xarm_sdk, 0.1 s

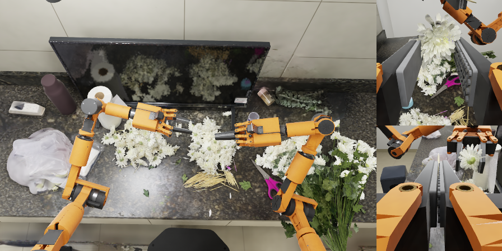R 458 -69 370, -4 96 -27, 100 4 -1, 1. L 505 31 331, -17 -98 -7, -99 17 -3, 28. Camera 74 38 1315, 40 0 -91, 4 -100 2
right.set_servo_cartesian([457.6, -69.3, 370.5, -178.6, -74.3, 90.7])
right.set_gripper_position(7)
left.set_servo_cartesian([504.9, 31.1, 331.2, -159.7, -85.8, -119.9])
left.set_gripper_position(330)

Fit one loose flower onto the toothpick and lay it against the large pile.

right.set_servo_cartesian([457.5, -69.4, 370.4, -178.5, -74.3, 90.6])
right.set_gripper_position(0)
left.set_servo_cartesian([503.9, 32.3, 332.7, -157.5, -86.4, -122.1])
left.set_gripper_position(320)
